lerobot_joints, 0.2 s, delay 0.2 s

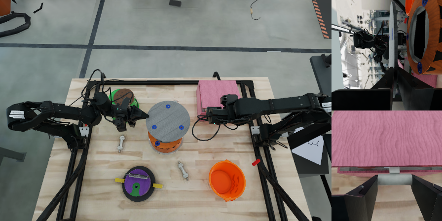R joints -3 76 57 -70 31 89, 100 -255 156, 52 -2 -85, -4 -100 0, 40. L joints 27 77 19 58 38 90, 60 98 220, -20 -98 -1, 0 1 -100, 4. Camera -254 5 919, 44 1 -90, -1 -100 -2
{"right_j1.pos": -2.6, "right_j2.pos": 76.4, "right_j3.pos": 56.7, "right_j4.pos": -70.1, "right_j5.pos": 31.3, "right_j6.pos": 88.6, "right_grip.pos": 50, "left_j1.pos": 26.8, "left_j2.pos": 77.3, "left_j3.pos": 19.4, "left_j4.pos": 58.0, "left_j5.pos": 37.6, "left_j6.pos": 89.9, "left_grip.pos": 5}

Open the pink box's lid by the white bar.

{"right_j1.pos": -3.2, "right_j2.pos": 76.0, "right_j3.pos": 60.6, "right_j4.pos": -74.0, "right_j5.pos": 32.8, "right_j6.pos": 87.8, "right_grip.pos": 0, "left_j1.pos": 24.4, "left_j2.pos": 72.0, "left_j3.pos": 15.9, "left_j4.pos": 56.6, "left_j5.pos": 36.6, "left_j6.pos": 89.3, "left_grip.pos": 0}
